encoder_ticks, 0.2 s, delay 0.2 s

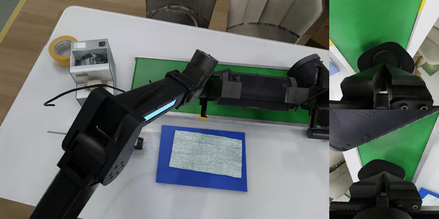R joints -22 142 97 -23 -27 -111, 517 -373 110, 47 30 -83, -87 1 -49, 0. L joints -32 154 115 -8 13 62, 521 -127 116, 42 -54 -73, 86 -1 51, 0. Camera 141 3 760, 41 3 -91, 9 -100 0
1800,3667,3155,1785,1740,788,0,1679,3805,3352,1957,2193,2756,0

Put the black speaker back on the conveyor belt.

1804,3707,3184,1778,1676,775,0,1667,3844,3391,1969,2221,2758,0
